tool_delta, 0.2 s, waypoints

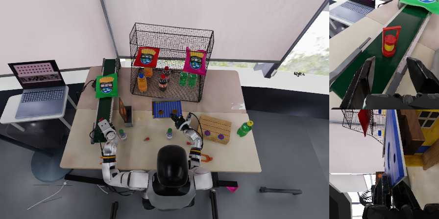R 59 983 548, -67 3 74, 5 100 0, 4. L -340 1015 485, -51 48 72, 81 -2 59, 47. Camera 1126, 2 86 51, 100 -2 0

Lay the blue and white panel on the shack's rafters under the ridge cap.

R498502502499500500496 L500500500500500500501
